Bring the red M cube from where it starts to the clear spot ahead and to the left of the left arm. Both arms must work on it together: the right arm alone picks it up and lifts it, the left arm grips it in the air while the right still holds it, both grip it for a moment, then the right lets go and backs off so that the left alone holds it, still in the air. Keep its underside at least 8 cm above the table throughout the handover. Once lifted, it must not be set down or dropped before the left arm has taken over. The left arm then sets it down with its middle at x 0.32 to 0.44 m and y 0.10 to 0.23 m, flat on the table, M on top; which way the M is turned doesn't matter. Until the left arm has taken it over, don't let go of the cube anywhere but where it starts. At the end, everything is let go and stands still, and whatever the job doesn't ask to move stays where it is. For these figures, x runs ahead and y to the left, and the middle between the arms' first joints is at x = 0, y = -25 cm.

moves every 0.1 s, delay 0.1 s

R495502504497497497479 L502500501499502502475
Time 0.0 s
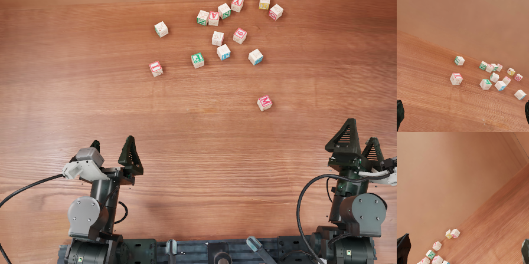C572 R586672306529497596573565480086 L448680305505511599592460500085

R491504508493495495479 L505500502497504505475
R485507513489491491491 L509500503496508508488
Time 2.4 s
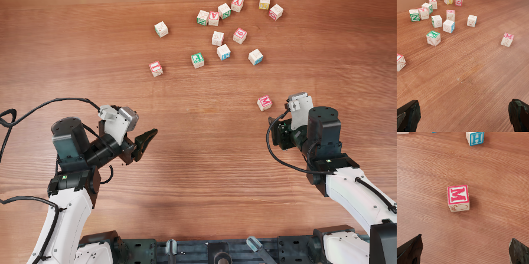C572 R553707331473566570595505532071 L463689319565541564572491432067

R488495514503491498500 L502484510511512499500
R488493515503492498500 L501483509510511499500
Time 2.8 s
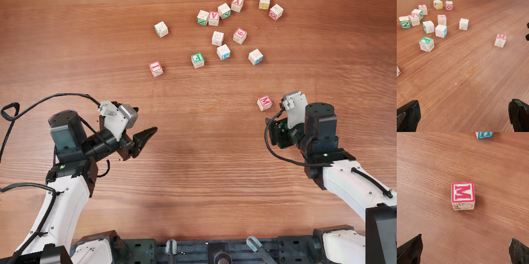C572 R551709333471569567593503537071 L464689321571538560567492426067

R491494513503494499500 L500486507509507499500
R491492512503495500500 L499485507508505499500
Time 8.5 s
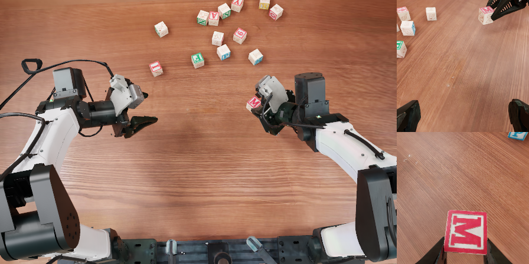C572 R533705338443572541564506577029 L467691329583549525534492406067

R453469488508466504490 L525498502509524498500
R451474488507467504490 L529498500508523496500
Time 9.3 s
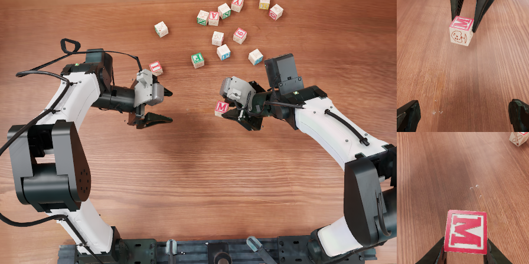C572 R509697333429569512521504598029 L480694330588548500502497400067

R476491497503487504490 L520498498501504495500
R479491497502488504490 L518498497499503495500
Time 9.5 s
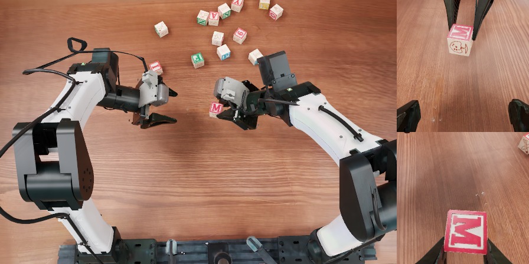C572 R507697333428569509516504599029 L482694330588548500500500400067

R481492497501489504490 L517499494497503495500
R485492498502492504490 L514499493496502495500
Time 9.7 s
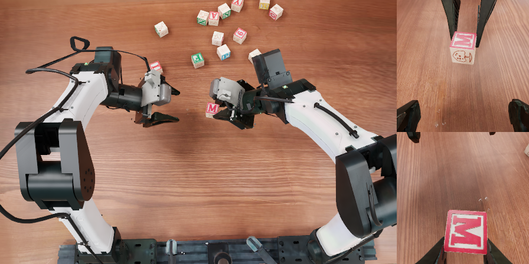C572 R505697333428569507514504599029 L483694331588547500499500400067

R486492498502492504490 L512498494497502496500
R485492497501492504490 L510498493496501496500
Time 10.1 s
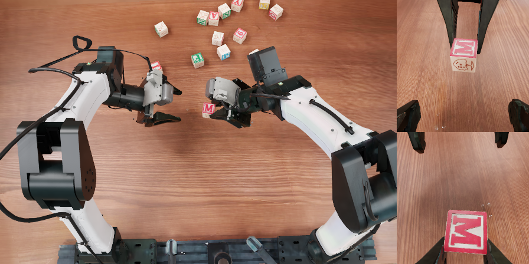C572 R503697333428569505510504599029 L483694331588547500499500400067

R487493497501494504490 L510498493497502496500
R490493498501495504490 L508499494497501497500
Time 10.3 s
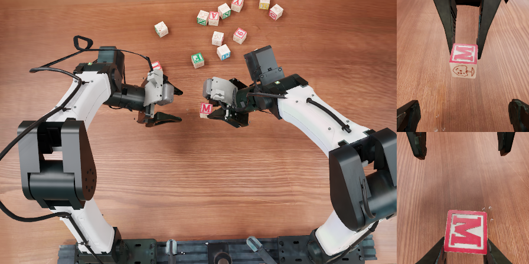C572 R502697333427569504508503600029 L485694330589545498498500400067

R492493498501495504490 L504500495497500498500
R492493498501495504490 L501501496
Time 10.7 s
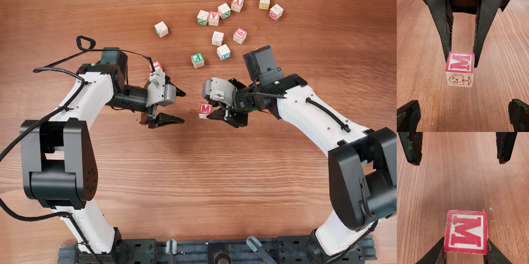C572 R501697333427568503507503600029 L486694329590544497498498400067

R493494498501496503490
R495496498500498502490
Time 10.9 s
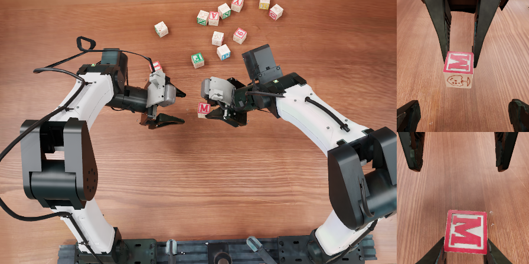C572 R500696332426567502505503600029 L486694329590544497498497400067

R498498500
R499499500
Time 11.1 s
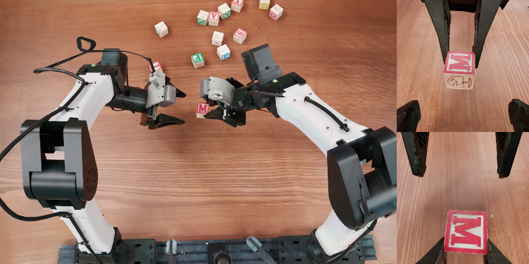C572 R499695332425566501504503600029 L486694329590544497498497400067

hold
hold
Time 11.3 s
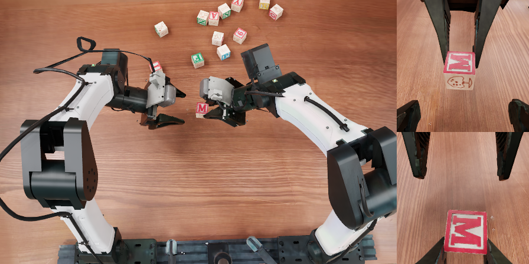C572 R499695332425566501504503600029 L486694329590544497498497400067

hold
L507502501
L513504502
L514503500
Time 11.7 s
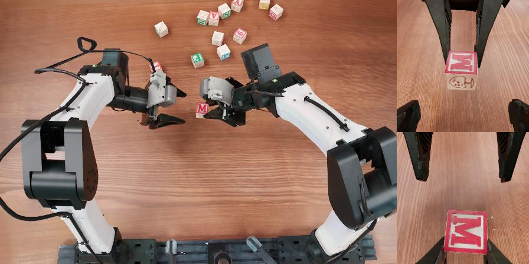C572 R499695332425566501504503600029 L488695330590544497498499400067

L512502499
L509502500
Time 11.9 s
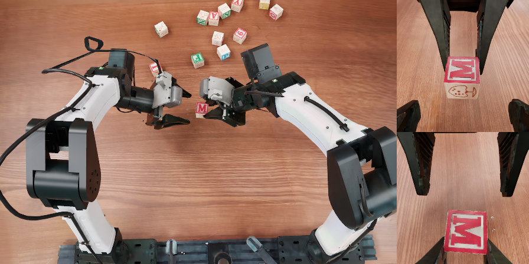C572 R499695332425566501504503600029 L490696329590544497497498400067

L509501501
L508500501
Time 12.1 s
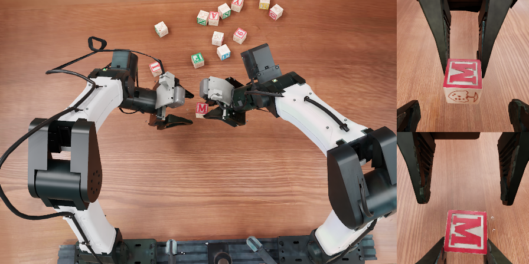C572 R499695332425566501504503600029 L491697330590544497498498400067

L508500501
L508501501
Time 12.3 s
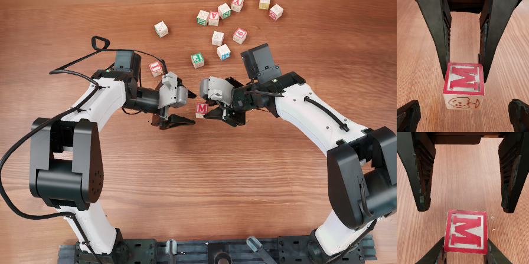C572 R499695332425566501504503600029 L493697330590544497498498400067

L508501501
L505500500
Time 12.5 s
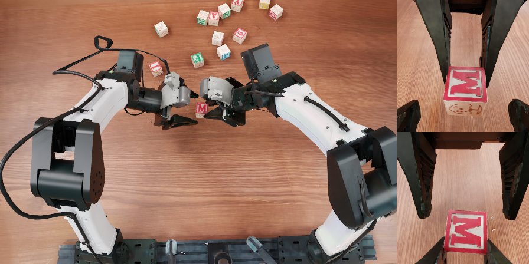C572 R499695332425566501504503600029 L494697330590543497498498400067

L502499500
hold
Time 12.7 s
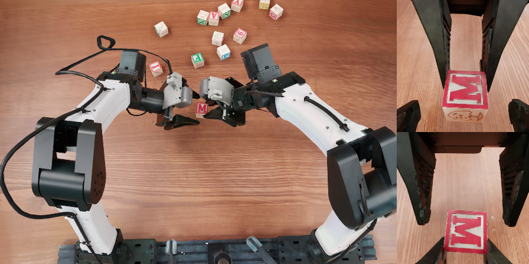C572 R499695332425566501504503600029 L495698329590543497498496400067

L500498502
L500498502
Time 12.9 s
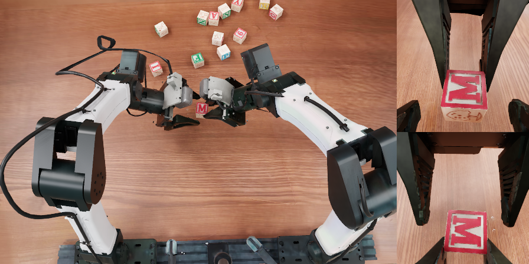C572 R499695332425566501504503600029 L495698330590543497498496400067

L500498501
L500498501
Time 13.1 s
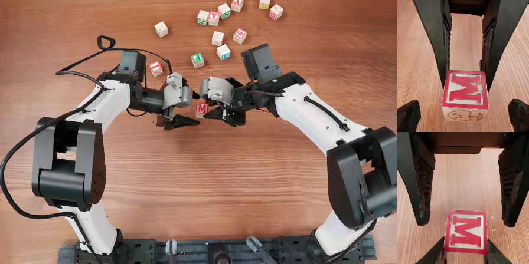C572 R499695332425566501504503600029 L495698330590543497498496400067

hold
hold
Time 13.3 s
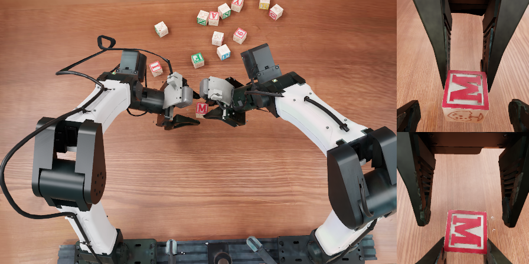C572 R499695332425566501504503600029 L495698330590544497498496400067

L500498501
hold
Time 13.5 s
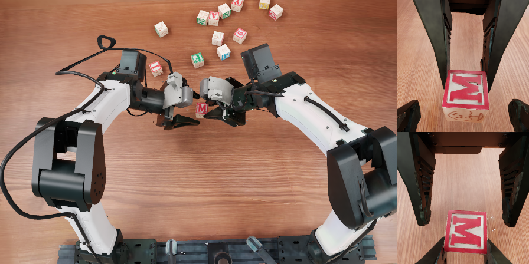C572 R499695332425566501504503600029 L495698330590544497498497400067

hold
hold
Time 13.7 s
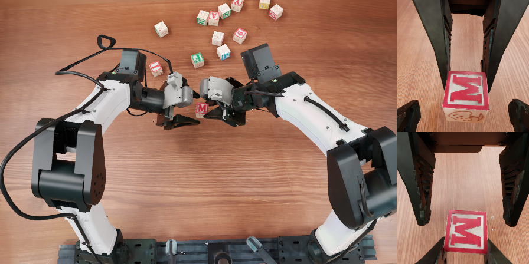C572 R499695332425566501504503600029 L495698330590544497498497400067

hold
L500499500500500500460
L500499500500500500460
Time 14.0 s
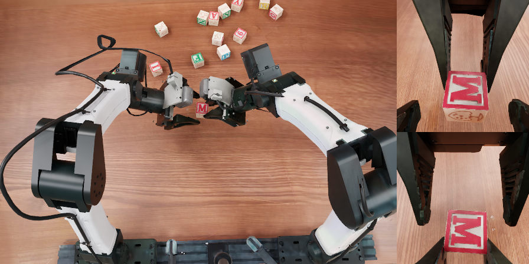C572 R499695332425566501504503600029 L495698330590544497498497400045

L500500500500501500460
L500500500500501500471
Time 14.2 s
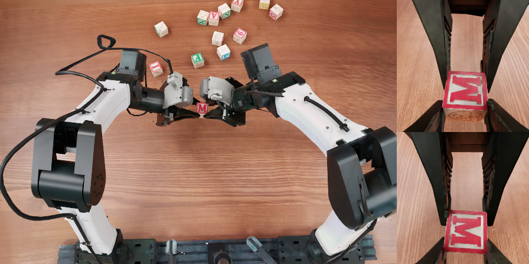C572 R499695332425566501504503600029 L495697330590544497498497400029

L500500501501500500472
L500500501501500499472
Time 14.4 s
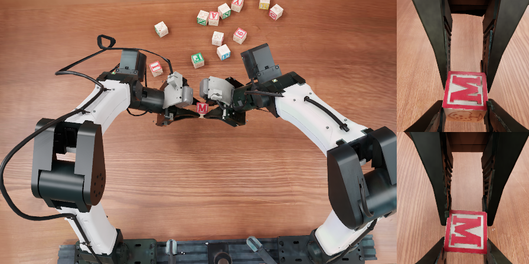C572 R499695332425566501504503600030 L495697330590544497498497400029

L500500500500500500472
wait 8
R500500499500500500522
R500500499500499500522
R500500499500500500518
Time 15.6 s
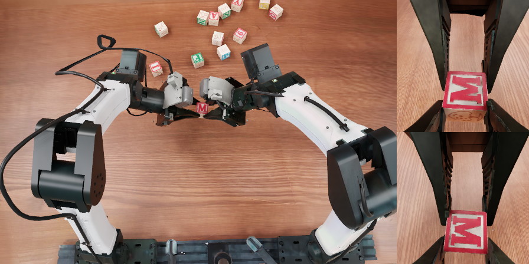C572 R499695332425567501504503600049 L495697330590544497498497400029

hold
hold
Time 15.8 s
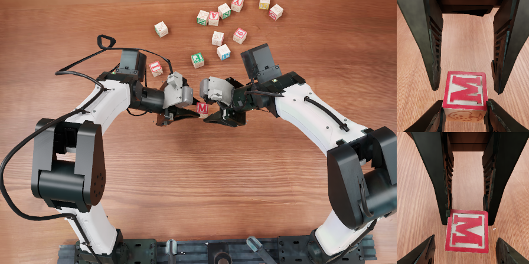C572 R499695332425567501504503600050 L495697330590544497498497400029

hold
R511496500500500501532
R521493499500500501532
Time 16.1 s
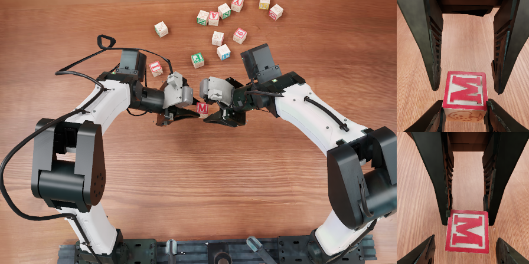C572 R500696332426567500504505600074 L495697330590544497498497400029

R531488498501499501515 L490500500500498500490
R538482500503499502500 L480499501500496500490
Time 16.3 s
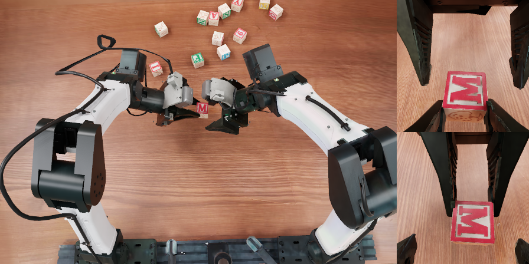C572 R504697331427568498505508600081 L495697330590544497498497400029

R539475500506498503500 L468499500500493500490
R537472501508497504500 L457500501501490499490
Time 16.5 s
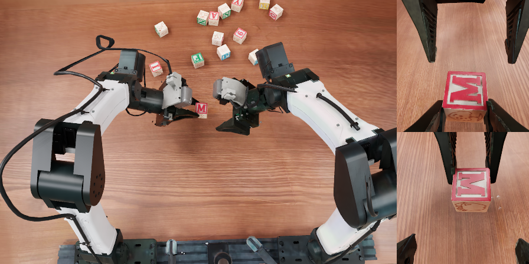C572 R513695330428569497506510599081 L490697330590544501502497400029

R532472502509497504500 L453501501501489499490
R528474503509497504500 L454501500501489499490
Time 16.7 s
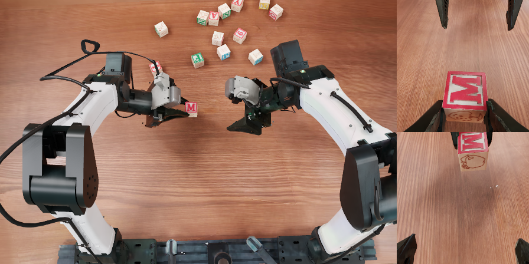C572 R517693330427569498506510599081 L484697330589545505507497400029

R517479503508497504500 L455501499501489499490
R508483503508497504500 L455501499501489499490
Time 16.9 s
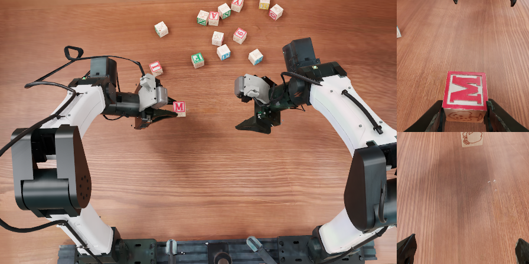C572 R521691331427568499505508600081 L475697330589545512515497401029

R502486502506497504500 L455501499501488499490
R501487501505498503500 L455502499501488499490
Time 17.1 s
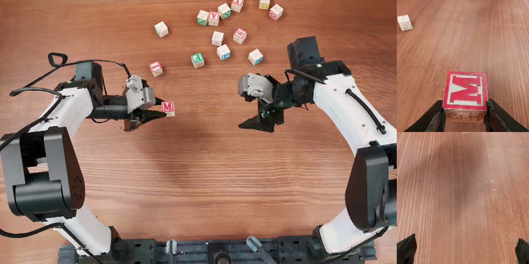C572 R521691331427568499504507600081 L469697331588545517520498402029

R502487501504499503500 L456502498501488499490
R502488501503500503500 L456503498501488499490
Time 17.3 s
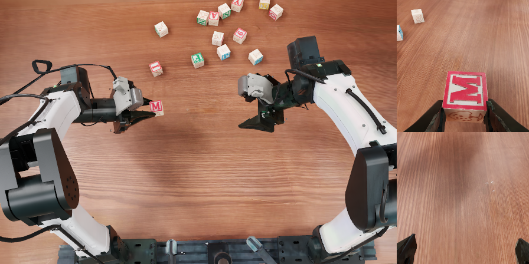C572 R521690331426568498503506600081 L462698331586545523527498404029

R502489501503500503500 L456504497501488499490
R501492501 L456505497500488499490
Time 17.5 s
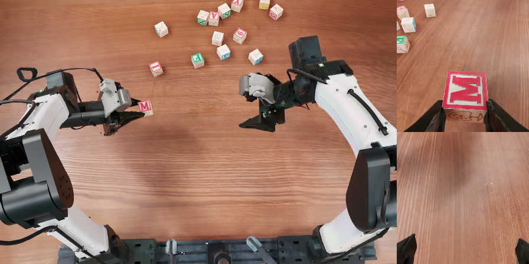C572 R521688331425566500503504600081 L453698331584544531535498406029

R500496500 L456506497500488499490
L456508498500487499490
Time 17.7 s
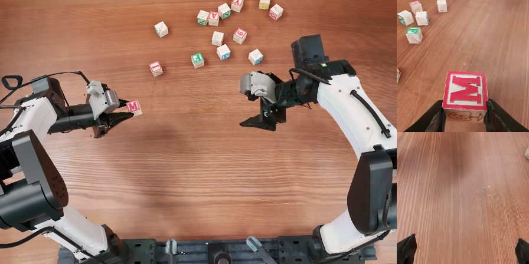C572 R521687331425566500503503600081 L448698330582544535540499408029

L456511499500487499490
L456513498499487499490
